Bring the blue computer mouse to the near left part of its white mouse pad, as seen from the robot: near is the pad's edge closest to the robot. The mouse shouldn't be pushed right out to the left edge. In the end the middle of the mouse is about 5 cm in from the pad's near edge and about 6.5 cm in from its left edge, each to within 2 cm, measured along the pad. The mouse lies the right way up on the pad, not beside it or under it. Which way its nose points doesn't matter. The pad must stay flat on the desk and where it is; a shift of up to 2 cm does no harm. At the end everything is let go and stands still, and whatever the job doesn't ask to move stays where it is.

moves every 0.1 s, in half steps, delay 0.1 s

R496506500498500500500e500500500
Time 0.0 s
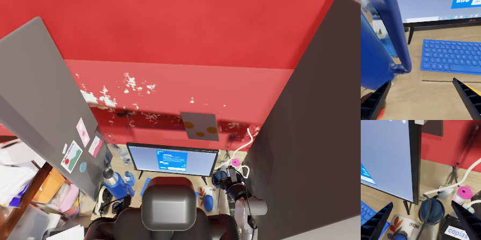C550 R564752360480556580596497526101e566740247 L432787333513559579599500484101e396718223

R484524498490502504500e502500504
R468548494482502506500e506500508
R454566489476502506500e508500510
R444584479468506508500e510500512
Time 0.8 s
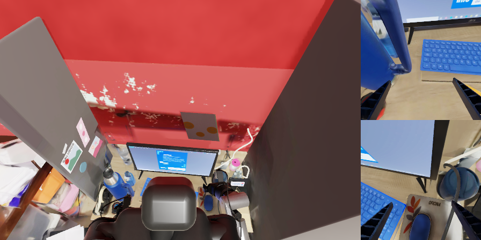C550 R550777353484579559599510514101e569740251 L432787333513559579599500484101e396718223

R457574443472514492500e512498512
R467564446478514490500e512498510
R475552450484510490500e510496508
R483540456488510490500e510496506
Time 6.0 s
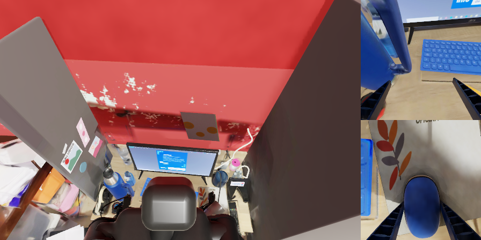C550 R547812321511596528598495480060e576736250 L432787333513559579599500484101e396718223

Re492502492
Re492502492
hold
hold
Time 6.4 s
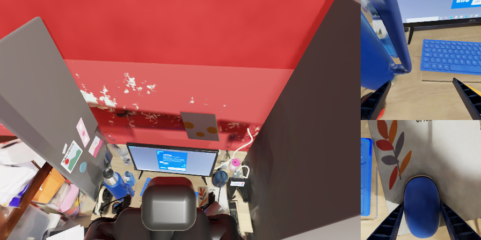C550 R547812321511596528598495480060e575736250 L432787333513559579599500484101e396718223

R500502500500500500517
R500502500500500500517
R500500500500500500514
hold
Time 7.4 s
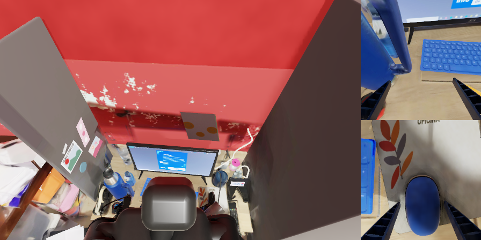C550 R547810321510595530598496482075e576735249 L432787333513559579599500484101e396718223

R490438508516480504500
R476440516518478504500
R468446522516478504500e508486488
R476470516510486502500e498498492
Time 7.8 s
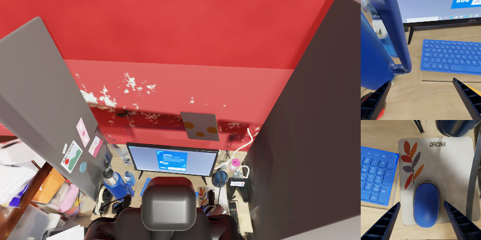C550 R544798324503591541600499496075e581730245 L432787333513559579599500484101e396718223

R492492504
hold
hold
hold
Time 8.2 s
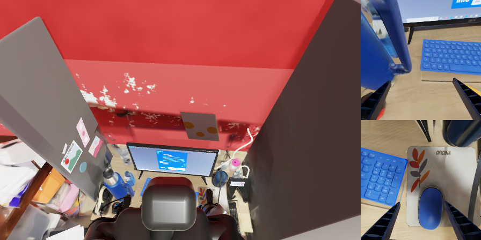C550 R542795326500590544600500499075e581730245 L432787333513559579599500484101e396718223

hold
hold
hold
hold
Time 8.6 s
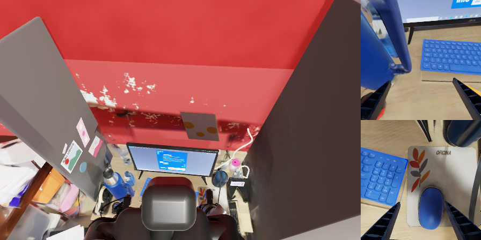C550 R542796326500590544600500499075e581730245 L432787333513559579599500484101e396718223

hold
hold
hold
hold
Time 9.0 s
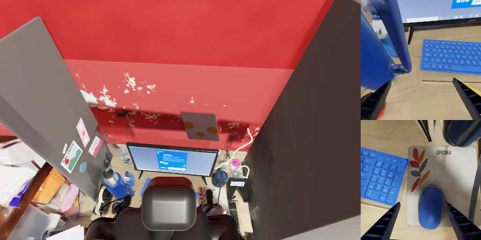C550 R542796326500590544600500500075e581730245 L432787333513559579599500484101e396718223

hold
hold
hold
hold
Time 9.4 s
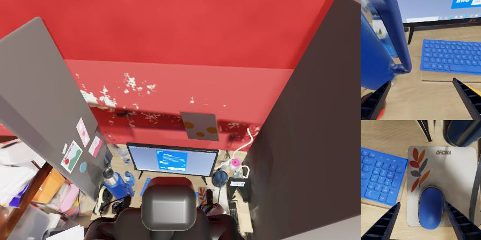C550 R542796326500590544600500500075e581730245 L432787333513559579599500484101e396718223

done
